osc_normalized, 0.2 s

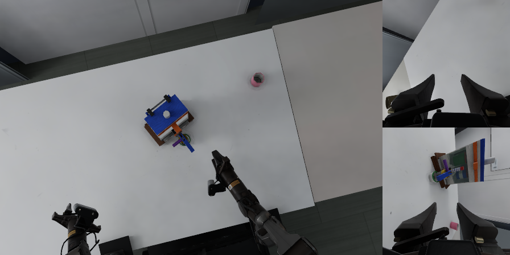R 303 -167 137, 84 29 -47, 50 -7 86, 46. L 231 352 216, 61 14 -78, -50 -69 -52, 60. Camera 237 -64 1499, 15 -3 -99, -22 -98 0

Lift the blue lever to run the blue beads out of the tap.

[-0.014, 0.107, -0.060, -0.102, -0.091, 0.139, 0.09, 0.000, -0.003, 0.004, -0.001, 0.001, -0.009, -0.20]
